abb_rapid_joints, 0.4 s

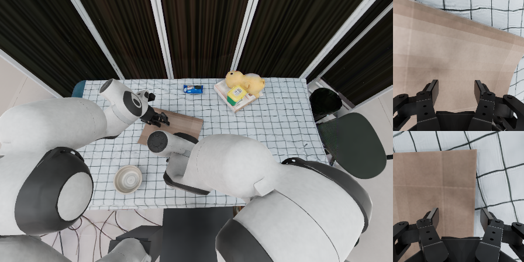R joints 20 28 15 -126 -44 156 133, 460 83 30, 21 -6 -98, -95 24 -22, 58. L joints 2 31 -3 -114 -39 136 -12, 583 160 56, -5 -46 -89, -5 -88 47, 50. Camera 230 -25 842, 38 1 -93, 3 -100 0
T_ROB_R: MoveAbsJ [19.9,28.3,15.5,-126.2,-44.0,155.9,132.6], vmax, fine, tool0;
T_ROB_R: g_MoveTo 57.7;
T_ROB_L: MoveAbsJ [1.9,30.6,-3.3,-114.5,-38.6,135.7,-12.0], vmax, fine, tool0;
T_ROB_L: g_MoveTo 50.0;

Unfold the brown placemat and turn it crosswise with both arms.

T_ROB_R: MoveAbsJ [21.0,31.2,14.2,-124.5,-45.2,156.8,134.0], vmax, fine, tool0;
T_ROB_R: g_MoveTo 58.0;
T_ROB_L: MoveAbsJ [2.3,33.4,-4.0,-112.9,-39.3,137.1,-10.5], vmax, fine, tool0;
